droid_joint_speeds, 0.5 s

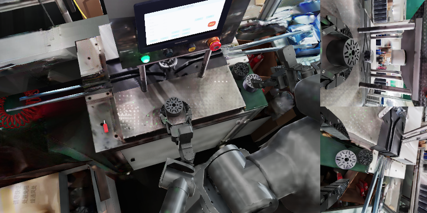R joints 13 -62 18 -138 -84 33 -53, 350 -220 459, 60 9 -79, 13 -99 -1, 105. L joints 20 45 -38 -103 22 -26 31, 376 184 449, 97 -20 -14, -20 -98 0, 73. Camera 28 394 1423, 35 -15 -93, -40 -92 0

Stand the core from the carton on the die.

[0.00, 0.00, 0.00, 0.00, 0.00, 0.00, 0.00, 0.00, 0.03, 0.10, 0.03, -0.20, 0.01, 0.07, 0.07, 0.43]
